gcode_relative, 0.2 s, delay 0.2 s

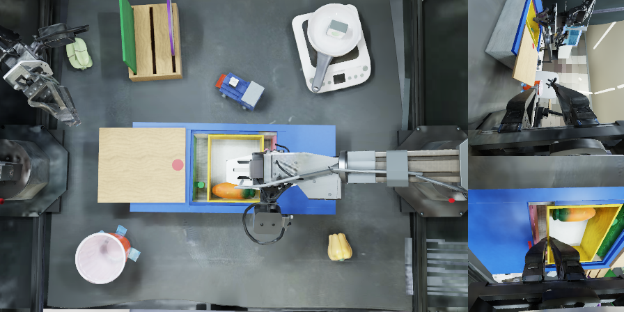R 4 -67 80, 0 0 -100, 1 100 0, 4. L 89 288 183, -68 -71 -20, -15 -14 98, 30. Camera -17 -1 848, 6 -1 -100, 0 -100 1

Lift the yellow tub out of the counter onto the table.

T1 G91 G1 X-0.4 Y0.9 Z31.8 A0.1 B0.0 C0.1 S0.0
T2 G91 G1 X0.0 Y0.0 Z0.0 A0.0 B0.0 C0.0 S29.6
